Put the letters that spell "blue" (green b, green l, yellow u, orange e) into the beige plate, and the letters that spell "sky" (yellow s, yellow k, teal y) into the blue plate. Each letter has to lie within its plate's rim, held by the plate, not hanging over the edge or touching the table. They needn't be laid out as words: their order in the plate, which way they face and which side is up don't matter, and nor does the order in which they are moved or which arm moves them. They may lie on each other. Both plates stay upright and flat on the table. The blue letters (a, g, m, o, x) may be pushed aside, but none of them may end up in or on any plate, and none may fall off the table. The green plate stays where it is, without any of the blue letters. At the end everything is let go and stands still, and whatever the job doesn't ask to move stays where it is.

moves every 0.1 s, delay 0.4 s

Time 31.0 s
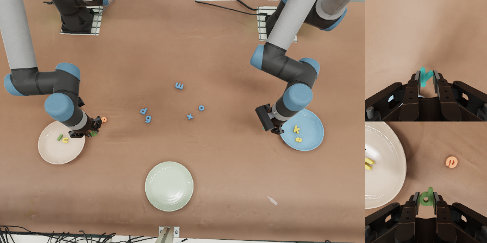C572 R403740315500600500585500552022 L598740326500600500465500594020

R471530488 L564518508
R484529494 L548531507
R497523499 L524533505
R499519500 L511527504
R500513501 L501517503
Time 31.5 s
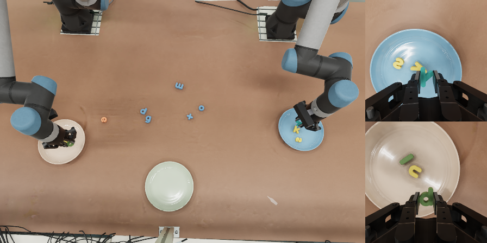C572 R381745306500600500586500552022 L633741329500600500465501594020

R500511502 L501514503
R500508502500500500514 L500507503501500500514
R500506502501500500514 L500506503501500500514
R500506502501500500514 L500504503501500500514
R501505502501500500509 L500504503501500500509
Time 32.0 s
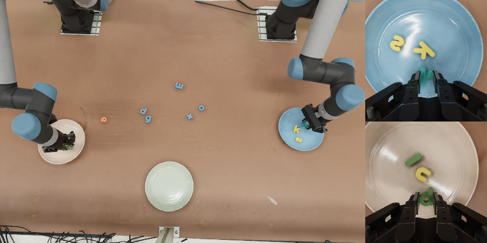C572 R380751305500600500585500552022 L639751329500600499465501594020

R501506502 L500504503
R500503502 L500504503
R500502501 L500502502
hold
hold
